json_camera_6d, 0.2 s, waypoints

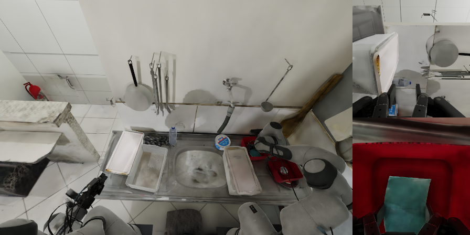R 606 259 1287, -3 60 80, 100 -5 7, 73. L -427 349 967, 42 -69 59, 1 -64 -76, 40. Camera 1162, 1 -65 -76
{"right": {"position": [0.606, 0.259, 1.287], "rotation": [-0.082, -0.797, 0.599, 0.996, -0.049, 0.070], "gripper": 0.073}, "left": {"position": [-0.427, 0.349, 0.967], "rotation": [-0.905, -0.331, 0.265, 0.012, -0.644, -0.765], "gripper": 0.040}}

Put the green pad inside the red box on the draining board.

{"right": {"position": [0.609, 0.254, 1.300], "rotation": [-0.057, -0.808, 0.586, 0.998, -0.033, 0.051], "gripper": 0.033}, "left": {"position": [-0.427, 0.349, 0.967], "rotation": [-0.905, -0.331, 0.266, 0.010, -0.644, -0.765], "gripper": 0.040}}
